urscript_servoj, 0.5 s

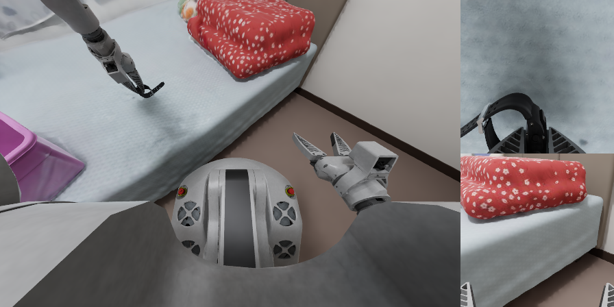R joints -148 6 8 -168 6 0 7, 287 -258 121, 94 0 -34, 0 -100 1, 119. L joints -71 -5 -138 -71 -17 -46 23, 597 466 71, 26 12 -96, -41 91 0, 18. Base. Head 0 62. Camera 35 25 482, 46 0 -89, 0 -100 0
servoj([-2.5872, 0.0998, 0.1450, -2.9374, 0.1131, 0.0003, 0.1275]) # right
rq_move(2) # right
servoj([-1.2469, -0.0817, -2.4124, -1.2325, -0.2994, -0.8084, 0.3958]) # left
rq_move(216) # left
set_base([0.000, 0.000, 0.0000])
set_head([0.0000, 1.0894])

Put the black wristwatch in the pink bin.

servoj([-1.4012, -0.1258, -2.3547, -1.5256, -0.3276, -0.7183, 0.4059]) # left
rq_move(246) # left
set_base([0.000, 0.000, 0.0001])
